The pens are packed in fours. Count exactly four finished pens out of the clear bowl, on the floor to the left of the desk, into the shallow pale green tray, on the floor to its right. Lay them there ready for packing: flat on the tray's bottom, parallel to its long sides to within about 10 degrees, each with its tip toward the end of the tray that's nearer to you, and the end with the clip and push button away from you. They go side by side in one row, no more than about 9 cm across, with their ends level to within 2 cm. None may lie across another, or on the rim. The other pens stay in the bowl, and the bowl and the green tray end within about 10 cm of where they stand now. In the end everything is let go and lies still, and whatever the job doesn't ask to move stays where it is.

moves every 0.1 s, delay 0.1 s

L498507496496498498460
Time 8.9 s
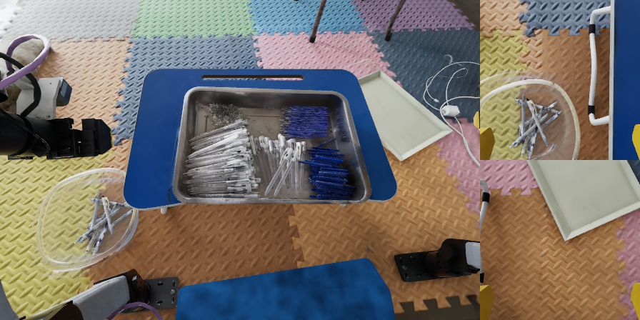C563 R647597332494588547599501510093 L427599312497589546599497510093

L496514493492495496460
L493525487486492493460
L491536480481488491469
L491543474478486489478
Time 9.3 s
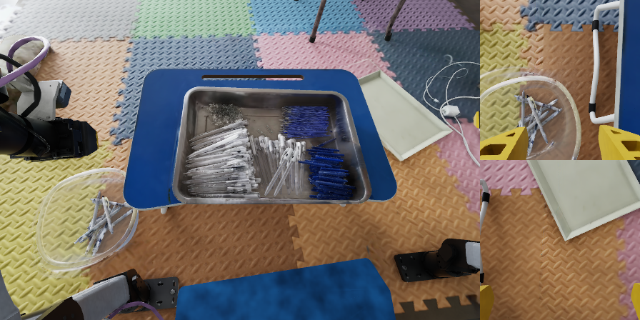C563 R647597332494588547599501510093 L426602311498591541599496514038

L492544471476485489493
L492543470477485490500
L492543470477485491500
L494533474482488493500
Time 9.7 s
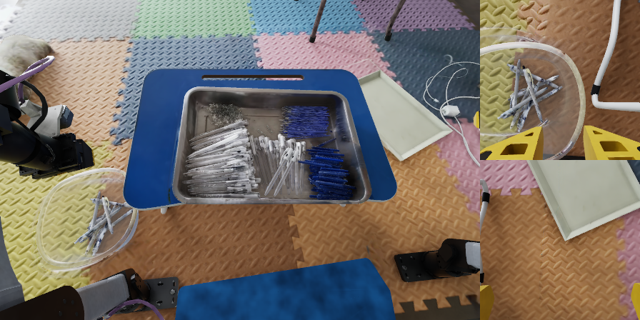C563 R647597332494588547599501510093 L422615305503597523595490528024

L494532474483488495500
L494534473483488495500
L493536472483488496500
L491537474483488498500
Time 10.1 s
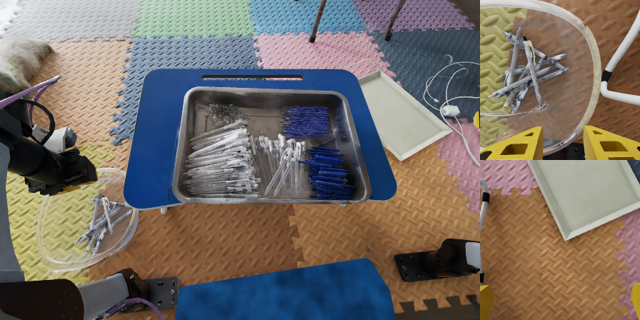C563 R647597332494588547599501510093 L420626299508599508591490540024

L489538476484488500500
L488537477485489501500
L490527482489491501500
L493523487492494501500
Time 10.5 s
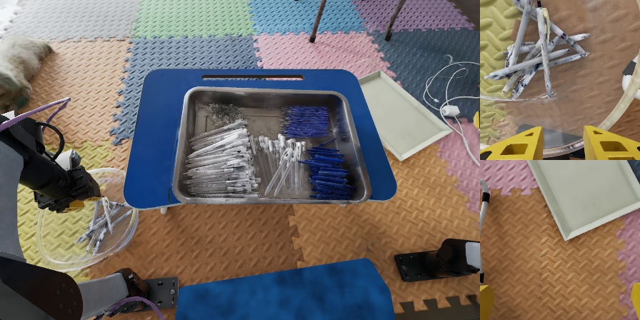C563 R647597332494588547599501510093 L418638292510599494586495550024

L496521490495496501500
L498522489495497501500
L498520490495497501500
L497516492496497501500
